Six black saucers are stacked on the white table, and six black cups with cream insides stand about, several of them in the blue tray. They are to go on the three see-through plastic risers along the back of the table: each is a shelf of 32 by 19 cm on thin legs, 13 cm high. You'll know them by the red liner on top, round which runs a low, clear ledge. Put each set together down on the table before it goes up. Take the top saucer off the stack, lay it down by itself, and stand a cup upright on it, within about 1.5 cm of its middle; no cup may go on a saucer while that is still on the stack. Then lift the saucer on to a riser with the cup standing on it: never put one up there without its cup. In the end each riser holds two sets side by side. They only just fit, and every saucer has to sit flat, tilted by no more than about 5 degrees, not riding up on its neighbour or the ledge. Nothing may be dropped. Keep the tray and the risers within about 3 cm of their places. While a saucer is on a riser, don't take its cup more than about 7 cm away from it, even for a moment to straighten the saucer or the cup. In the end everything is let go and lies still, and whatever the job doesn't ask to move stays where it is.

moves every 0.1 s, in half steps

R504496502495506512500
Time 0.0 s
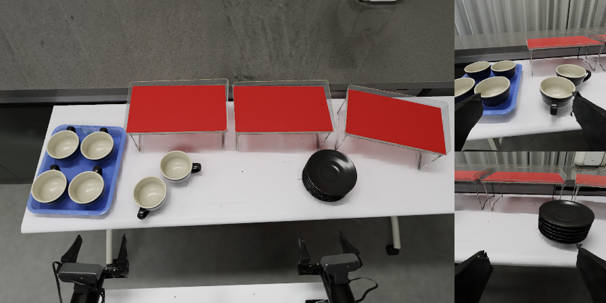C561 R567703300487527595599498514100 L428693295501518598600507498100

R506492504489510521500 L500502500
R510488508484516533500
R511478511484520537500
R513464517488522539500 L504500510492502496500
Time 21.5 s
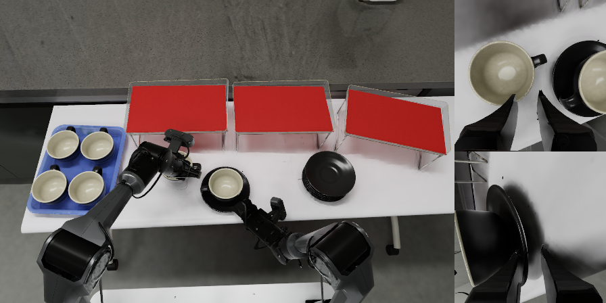C561 R514732328449553568532585458021 L470706349515594530596493472021

R494486508506500504500 L435518517500450502506
R496486506506500504500 L437520519500450502506
R496486506506500504479 L435520517502452502500
R496488504504500502479 L435520517502452502500
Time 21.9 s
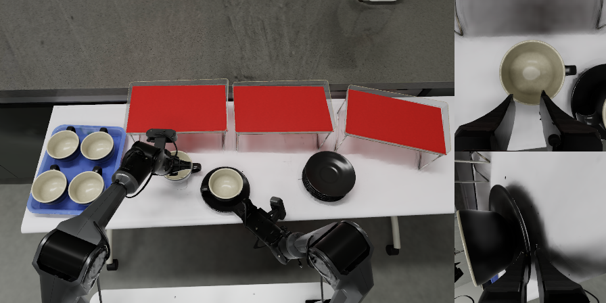C561 R513731329448552568532586459007 L461707351507594533600493500027

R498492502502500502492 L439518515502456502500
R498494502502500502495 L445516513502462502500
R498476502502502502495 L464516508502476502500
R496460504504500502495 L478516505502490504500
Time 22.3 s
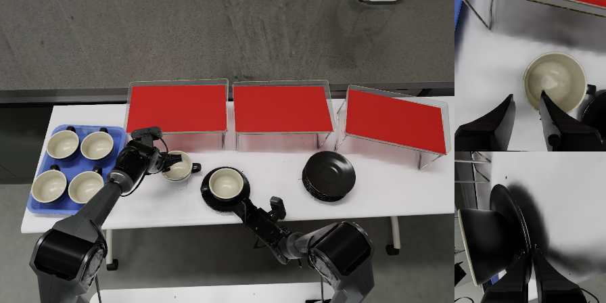C561 R514731328449553568532585458005 L454708353500594534597492521027

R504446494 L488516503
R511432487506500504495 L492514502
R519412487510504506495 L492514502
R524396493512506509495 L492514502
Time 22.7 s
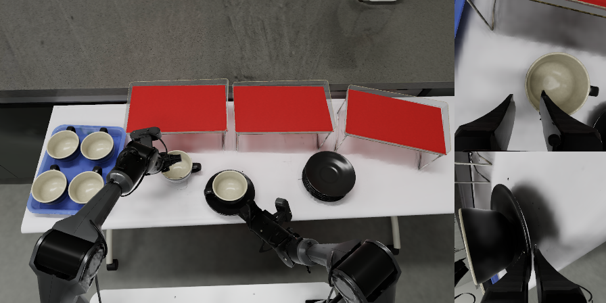C561 R517726324450557566535582455005 L453708353500594535597492522027

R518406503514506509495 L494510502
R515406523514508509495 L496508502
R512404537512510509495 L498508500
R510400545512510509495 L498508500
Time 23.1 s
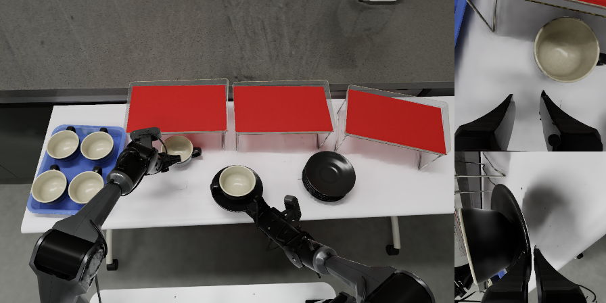C561 R521715325454557568533582453005 L452709353499593536598494521027

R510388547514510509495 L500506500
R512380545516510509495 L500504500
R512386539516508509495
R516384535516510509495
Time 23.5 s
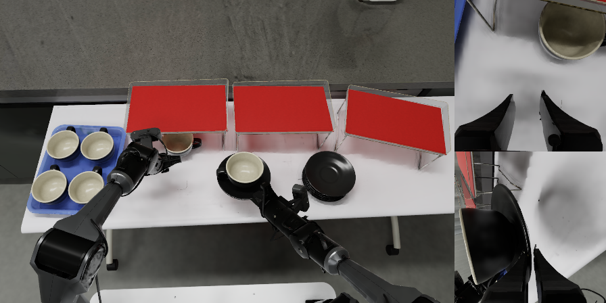C561 R525703329458557570529582451005 L452709353498594535598494521027

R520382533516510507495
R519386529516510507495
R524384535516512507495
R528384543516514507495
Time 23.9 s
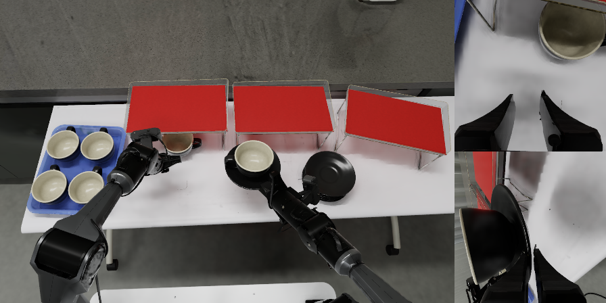C561 R529694331462557573527582449005 L452709353498594535598494521027

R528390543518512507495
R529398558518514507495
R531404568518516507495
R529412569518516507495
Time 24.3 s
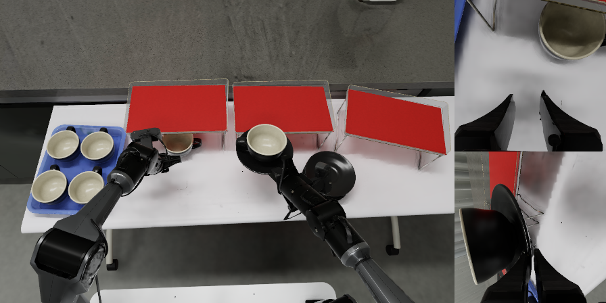C561 R536683339469557577522582448005 L452709353498594535598494521027

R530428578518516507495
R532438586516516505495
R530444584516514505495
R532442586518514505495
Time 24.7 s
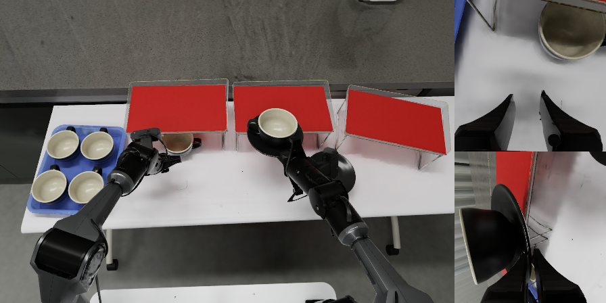C561 R542681350477558579517582445005 L452709353498594535598494521027

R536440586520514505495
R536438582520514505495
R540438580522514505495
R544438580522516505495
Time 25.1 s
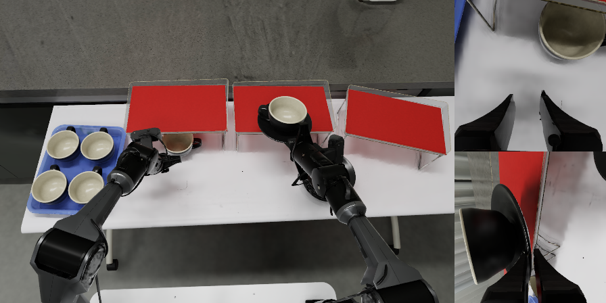C561 R548682362484558580512581443005 L452709353498594535598494521027

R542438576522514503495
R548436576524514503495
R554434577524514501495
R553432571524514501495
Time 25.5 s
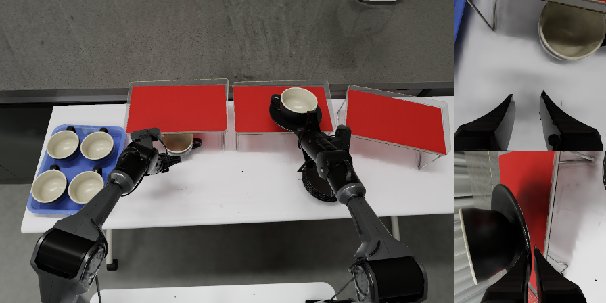C561 R557685372491559580507581441005 L452709353498594535598494521027

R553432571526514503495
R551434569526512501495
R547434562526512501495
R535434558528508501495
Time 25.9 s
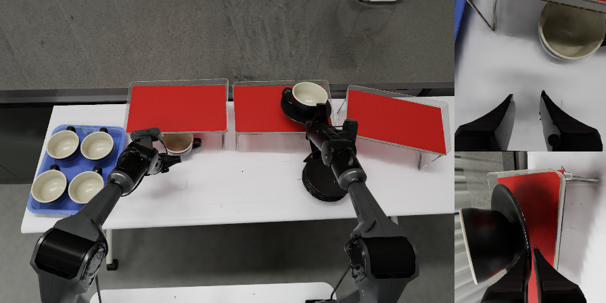C561 R565689381497561580503580440005 L452709353498594535598494521027

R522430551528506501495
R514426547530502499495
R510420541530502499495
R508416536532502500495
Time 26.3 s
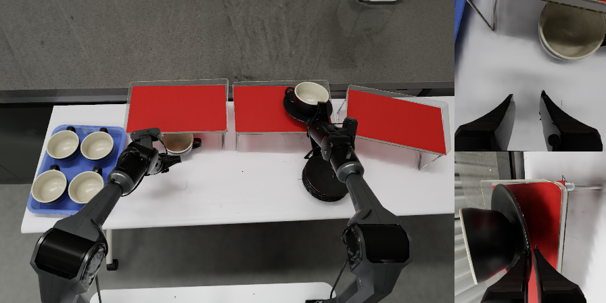C561 R567693385498562579502579439005 L452709353498594535598494521027

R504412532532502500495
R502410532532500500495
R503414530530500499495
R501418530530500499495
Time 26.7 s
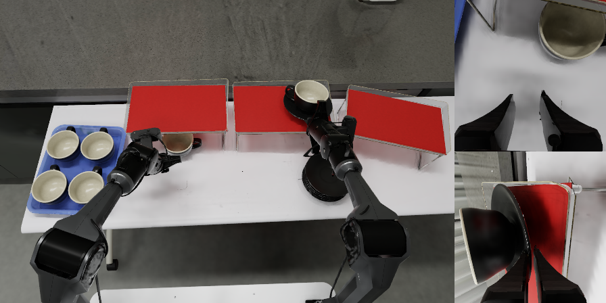C561 R568694388499560580502580440005 L452709353498594535598494521027

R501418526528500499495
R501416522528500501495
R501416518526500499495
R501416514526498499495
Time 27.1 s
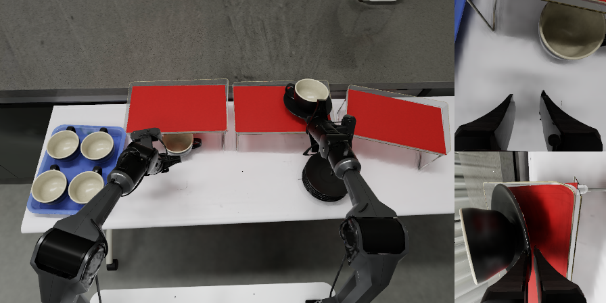C561 R568695389499559581501581441005 L452709353498594535598494521027

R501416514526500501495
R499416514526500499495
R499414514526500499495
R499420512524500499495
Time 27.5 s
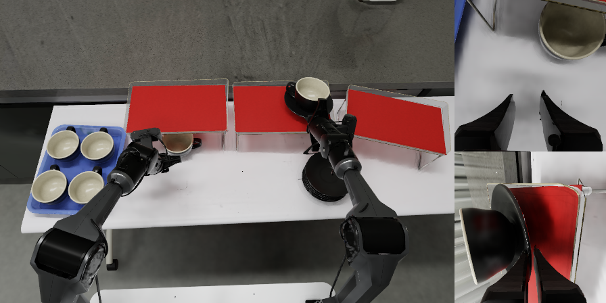C561 R568694390499558582501582442005 L452709353498594535598494521027

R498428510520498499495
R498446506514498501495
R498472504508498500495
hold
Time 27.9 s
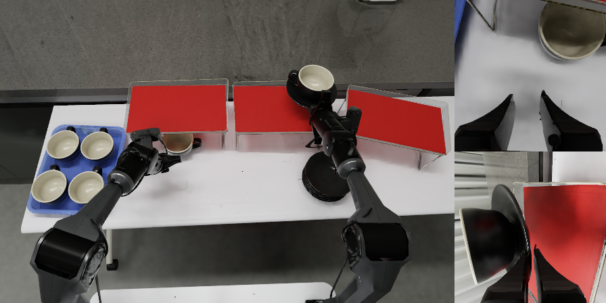C561 R568684392499549587502587451005 L452709353498594535598494521027

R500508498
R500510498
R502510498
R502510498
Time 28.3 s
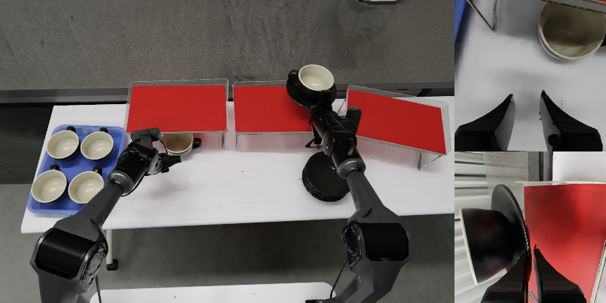C561 R567684392498549587502587451005 L452709353498594535598494521027

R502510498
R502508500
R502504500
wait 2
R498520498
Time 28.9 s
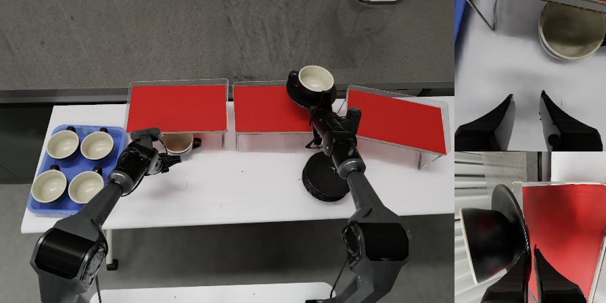C561 R568684392498550587502587450005 L452709353498594535598494521027

R498534494502500500495
R498546490
R496550490
R496542494
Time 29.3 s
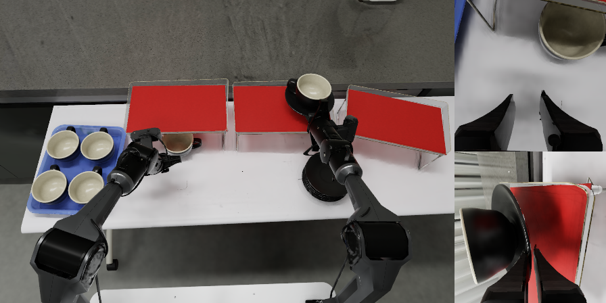C561 R568692389499550587501587450005 L452709353498594535598494521027

R496536500
R496528502
R494524502
R494522500
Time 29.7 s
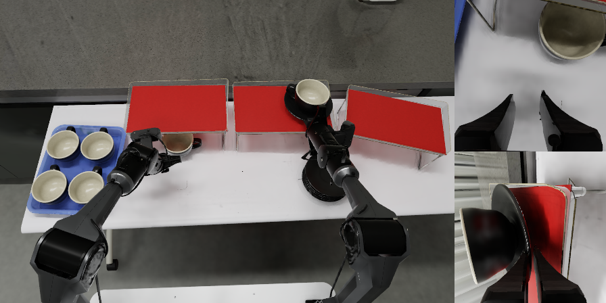C561 R568697389499549587501587451005 L452709353498594535598494521027

R494522500500498500495
R494516500
R494514500
R494512498496498500514 L508502506504508498500
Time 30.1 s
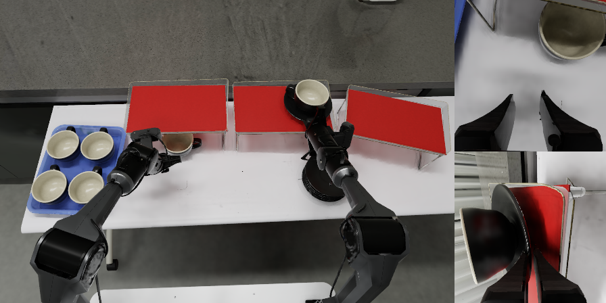C561 R568697390499548588501588452007 L452709353498594535598494520027

R494512498496500500513 L517504515510516498500
R495506484492500500509 L525504521516522497500
R496510468486500499500 L529506523518524497500
R496508456482498499500 L531508522518524497500
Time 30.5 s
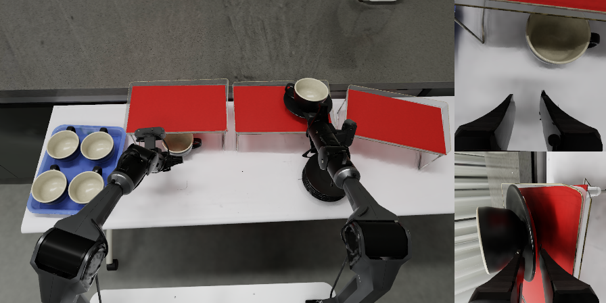C561 R568693390499544590501590456017 L454709356502591541599493511027

R495516448478498499500 L533504522520524497500
R496530428474498499500 L535502522520524497500
R497548408470498499500 L535500522522524497500
R496568422468498498500 L527500515516518497500
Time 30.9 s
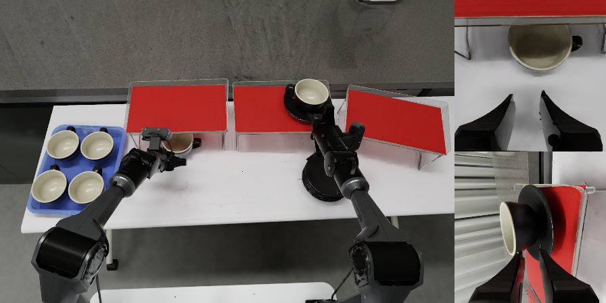C561 R568683382499542591501591458018 L458710359508587548600493497027

R498578420466500498500 L525498513516514497505
R502582410464500500500 L525496513516514497505
R505584396462500500500 L527494515518514497500
R504584420466500498500 L523494513514512497500
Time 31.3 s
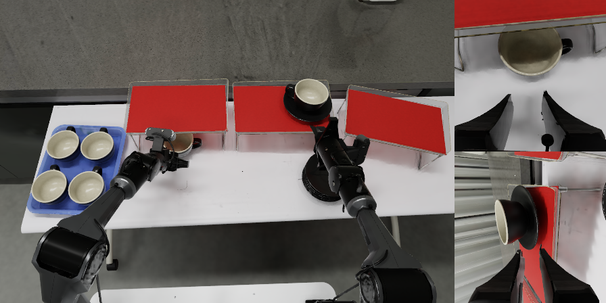C561 R568683371499545589501589455018 L460710361511584553599494488032

R514590423464502498500 L523492513514510497500
R522598417462506498500 L523492513516512497500
R529602403458508500500 L525490515518514497500
R522598423462506500500 L521490513516510497500
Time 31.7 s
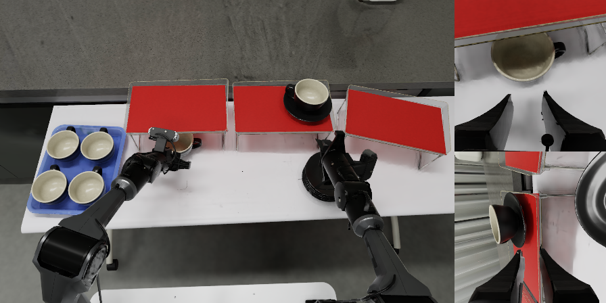C561 R571684360501547588500588453018 L462710362514581557598496481032

R522602423460506500500 L521488513516510497500
R524608415458508500500 L523488513518510497500
R529614403456510502500 L525486515520512497500
R522608423458508502500 L521486513518508497500
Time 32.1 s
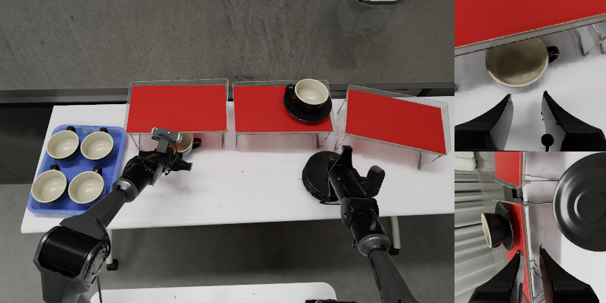C561 R576686349506551586497586449018 L464710363517578561597499474032

R520610421458508502500 L521486515518508497500
R520614413456508502500 L521486517520510497500
R523618403454510504500 L523484519522512499500
R516612421456506504500 L521484515518510499500
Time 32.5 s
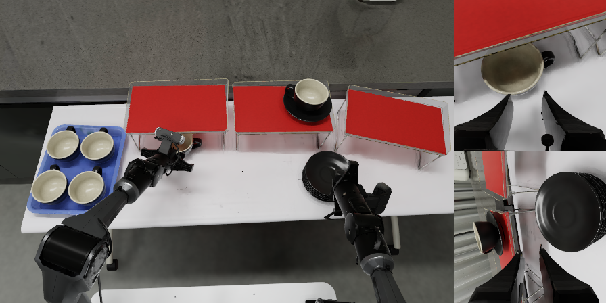C561 R579690339510555583494584446018 L466710365519574564595503468032

R511618434454506504500 L521488517516506495500
R507624442452504506500 L519490521516504495500
R507628444452504506500 L519492523516504495500
R507624446452504506500 L517490521514502495500
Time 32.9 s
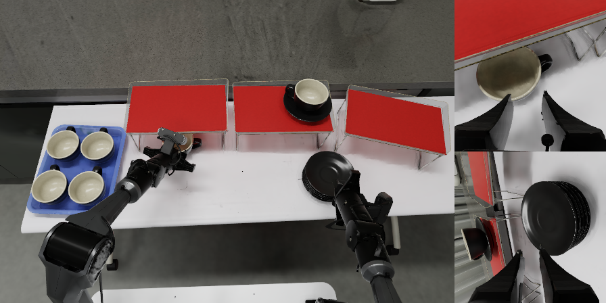C561 R581694335512559580492581442018 L467711366521572566594504466032

R502616450454504506500 L517486519514502495500
R500610460456502506500 L517484519514502495500
R500610466456502506500 L517482521514502495500
R499610470454500506500 L517482521512502495500
